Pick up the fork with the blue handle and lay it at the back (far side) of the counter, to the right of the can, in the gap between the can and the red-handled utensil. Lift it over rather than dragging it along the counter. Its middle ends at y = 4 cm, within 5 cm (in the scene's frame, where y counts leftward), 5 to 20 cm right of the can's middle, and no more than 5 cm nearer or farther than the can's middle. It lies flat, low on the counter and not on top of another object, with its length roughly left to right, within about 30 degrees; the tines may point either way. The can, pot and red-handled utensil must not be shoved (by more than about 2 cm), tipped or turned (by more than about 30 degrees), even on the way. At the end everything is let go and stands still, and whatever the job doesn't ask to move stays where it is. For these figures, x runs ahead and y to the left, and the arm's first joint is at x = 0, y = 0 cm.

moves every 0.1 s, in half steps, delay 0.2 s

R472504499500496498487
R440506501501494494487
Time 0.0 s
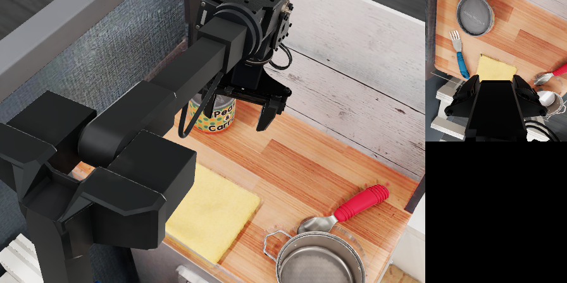C553 R505621349484599497404485523056

R404528505505486487493
R376544506506478483500
R384560503504476485500
R403570501503476488500
R436564499501484492500
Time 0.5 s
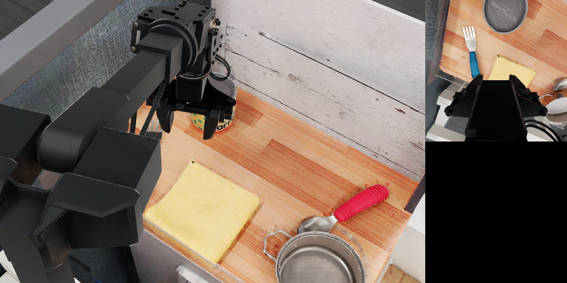C553 R488629350492600499402492516044

R460556499500492496500
R482534498
R492512499
R494502501
R494500501
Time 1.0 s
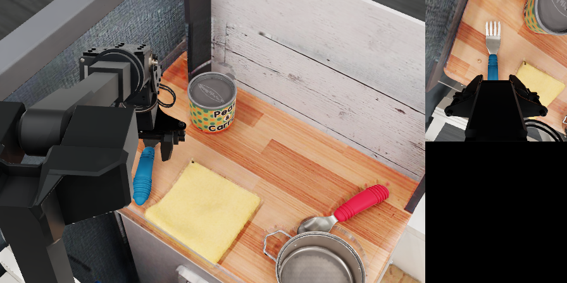C553 R478640350497600500400497508044

R494500503
R494500503
R494500503
hold
hold
hold
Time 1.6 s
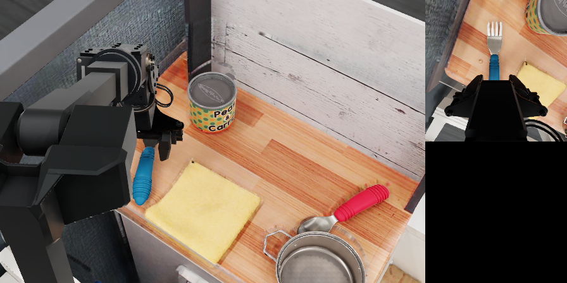C553 R477640350497600500400497508044

hold
R497522494
R497542488
R496546486
R499540492
R500524496
R500514496
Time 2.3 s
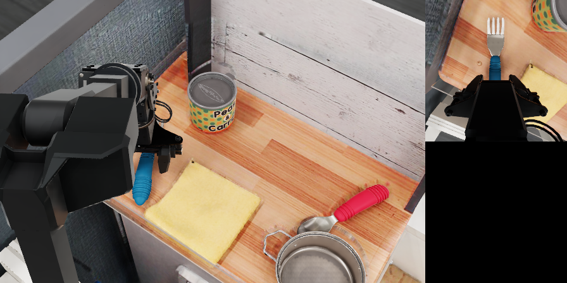C553 R477647349497600501400497508044

R500506498500500500460
R500502498498500500460
R500500498498500500471
R500500498500500500478
R500500498500500500478
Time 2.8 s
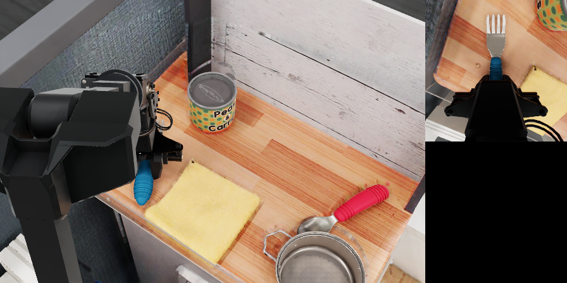C553 R477650349497600501400497508023

R500500498498500500478
R500478498
R500454498
R507420495
R511392495
R516400496508500499490
R517422494506498499490
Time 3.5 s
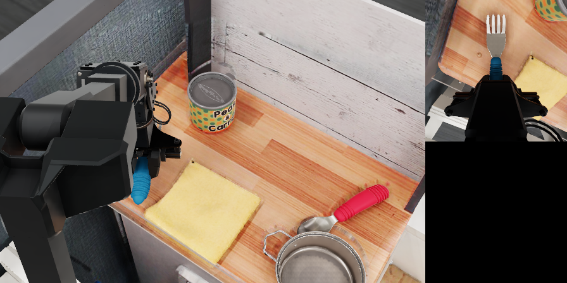C553 R476642346497600495400497508022

R512454497
R508478501
R506490497
R504492498
R504492500
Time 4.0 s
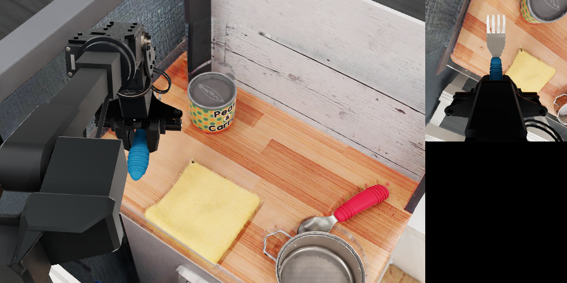C553 R477630346497600498400497508022

R506492497
R504492500
R502496500
hold
hold
hold
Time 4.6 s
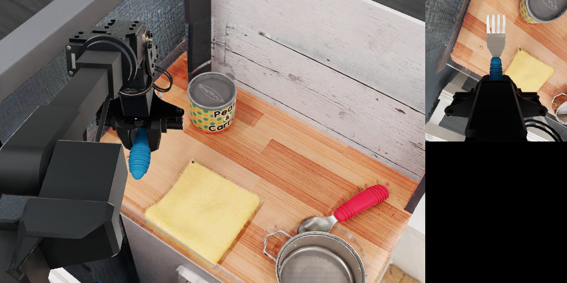C553 R478629346497600498400497507022

R521484492500490502490
R544470483500478500490
R587468486502462500490
R615476489502442500490
R634498497502436500490
R637518503498432500490
R628550512496434500490
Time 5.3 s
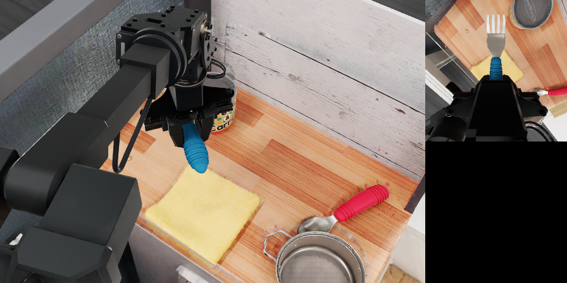C553 R495622344499600499407499464022

R617576517494436503490
R587592520496462502490
R561600523498488502490
R532592516
R514582513
